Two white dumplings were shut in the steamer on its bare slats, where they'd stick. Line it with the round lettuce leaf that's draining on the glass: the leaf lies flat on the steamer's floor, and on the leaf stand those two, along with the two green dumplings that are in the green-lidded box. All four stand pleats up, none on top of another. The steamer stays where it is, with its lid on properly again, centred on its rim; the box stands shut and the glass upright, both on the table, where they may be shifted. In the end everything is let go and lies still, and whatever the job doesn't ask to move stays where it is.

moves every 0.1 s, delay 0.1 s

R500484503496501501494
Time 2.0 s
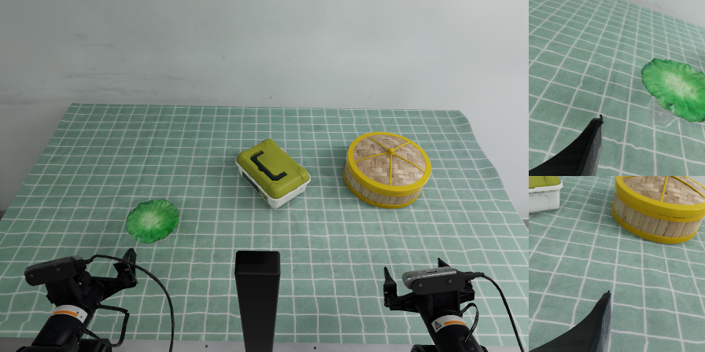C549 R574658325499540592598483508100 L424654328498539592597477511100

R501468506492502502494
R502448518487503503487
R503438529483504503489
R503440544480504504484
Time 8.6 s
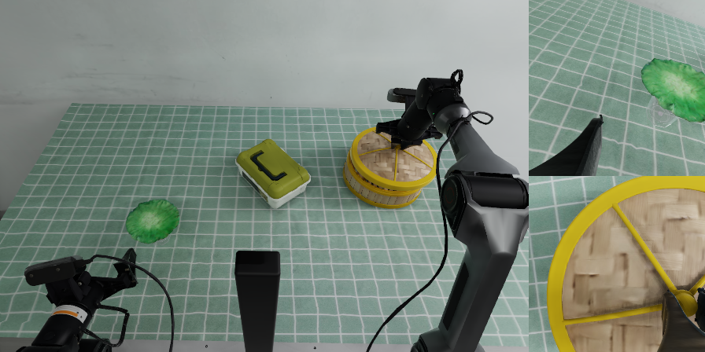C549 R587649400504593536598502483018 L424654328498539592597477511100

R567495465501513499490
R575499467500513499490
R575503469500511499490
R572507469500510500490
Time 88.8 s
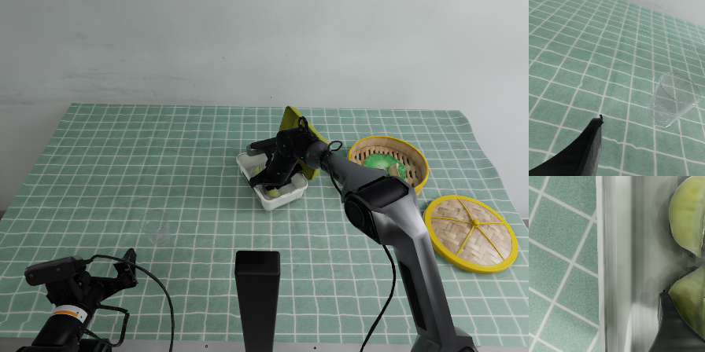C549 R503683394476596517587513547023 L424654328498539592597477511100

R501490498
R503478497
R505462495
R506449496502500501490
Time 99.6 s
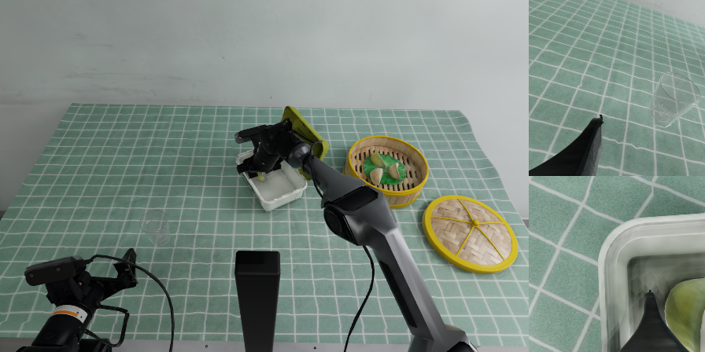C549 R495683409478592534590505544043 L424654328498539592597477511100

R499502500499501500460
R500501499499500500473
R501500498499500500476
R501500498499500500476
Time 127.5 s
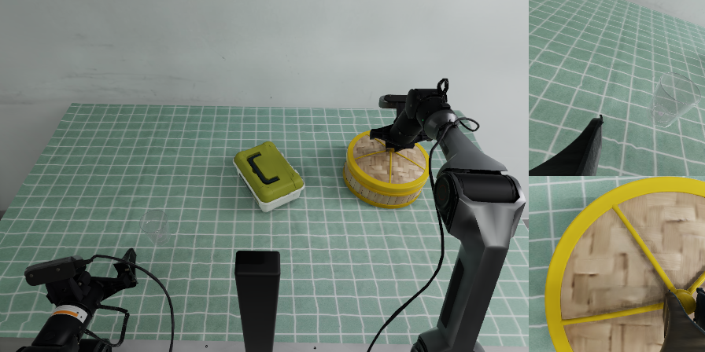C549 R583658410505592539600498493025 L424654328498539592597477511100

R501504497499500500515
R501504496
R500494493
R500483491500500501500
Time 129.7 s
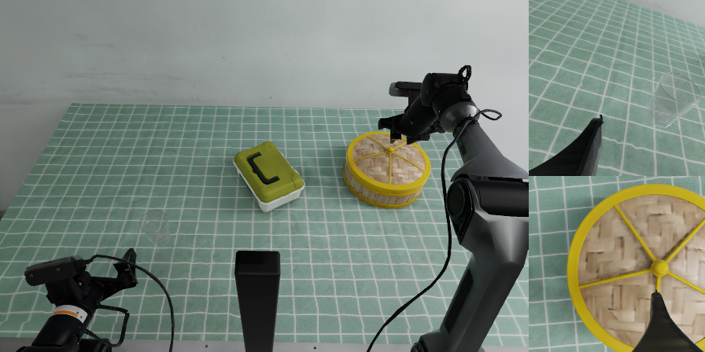C549 R583643403503591541600501492034 L424654328498539592597477511100

R499470484506500500500
R498467472505500500500
R498475470
R499483473
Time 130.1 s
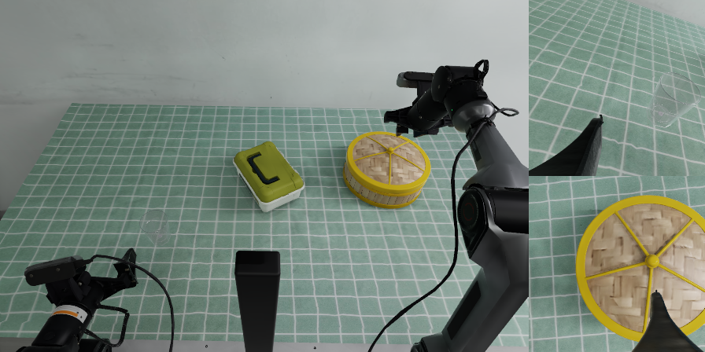C549 R583630395503588548600501492034 L424654328498539592597477511100

R499495483
R499502491
R499506496
R500506498
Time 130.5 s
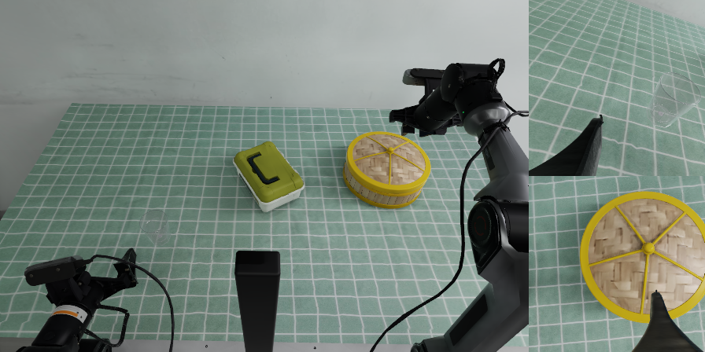C549 R582628393503588548600501492034 L424654328498539592597477511100

R500506498
R500505499
R500504499
R500502500
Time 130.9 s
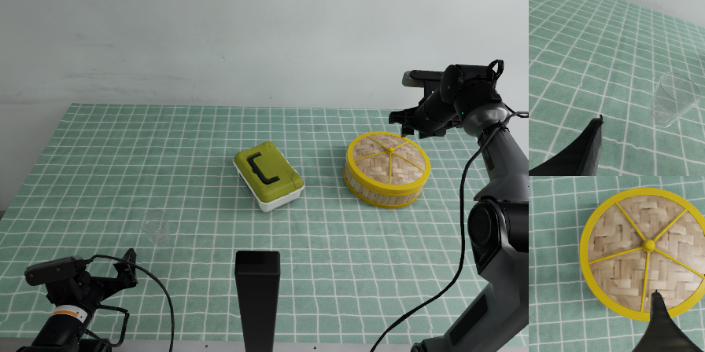C549 R582629392503588547600501492034 L424654328498539592597477511100

R500502500
hold
hold
hold
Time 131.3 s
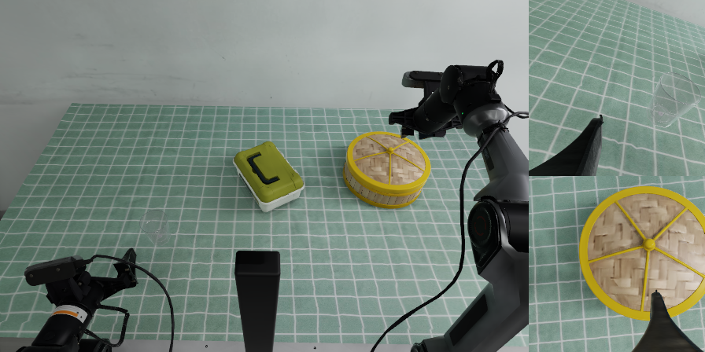C549 R582629392503588547600501492034 L424654328498539592597477511100

hold
hold
hold
hold
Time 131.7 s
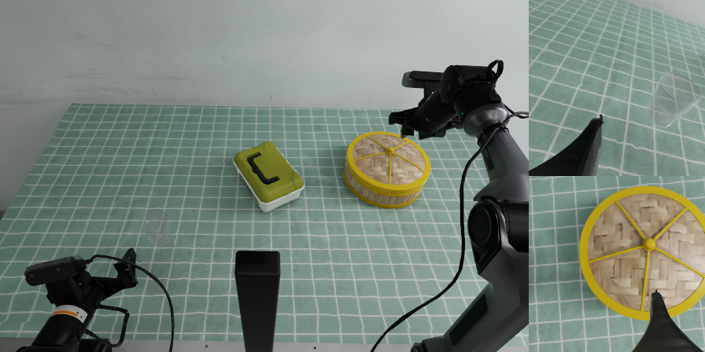C549 R582629392503588547600501492034 L424654328498539592597477511100

hold
hold
hold
hold
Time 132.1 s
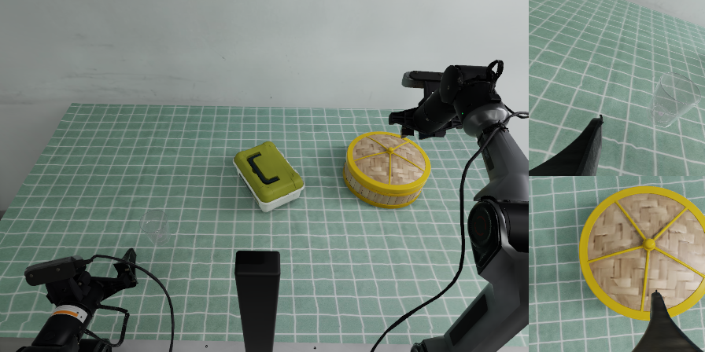C549 R582630392503588547600501492034 L424654328498539592597477511100

done
